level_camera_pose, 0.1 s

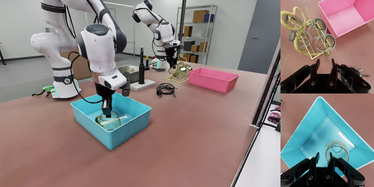R -137 334 553, -3 97 24, 9 24 -97, 43. L 279 287 1214, 28 96 7, 30 -2 -95, 46. Camera 429, 0 40 91, 100 -1 0
R466583388497597524509524403043 L570572554528596507530498405046

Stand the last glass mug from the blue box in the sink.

R467586387497597524509524403044
